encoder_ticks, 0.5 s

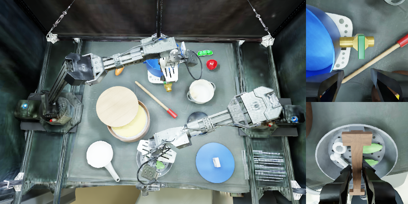R joints 17 29 -9 14 60 -58, -194 5 54, -25 7 -97, -33 -94 1, 16. L joints 18 39 -44 -1 97 5, 147 -24 151, -2 4 -100, -98 -18 1, 39. Camera -211 12 924, 29 1 -96, 2 -100 0
2243,2379,1943,2203,2736,1387,16,2248,2488,1543,2042,3152,2105,39

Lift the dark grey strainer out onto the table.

2243,2379,1943,2203,2736,1387,0,2232,2535,1464,2052,3156,2087,40
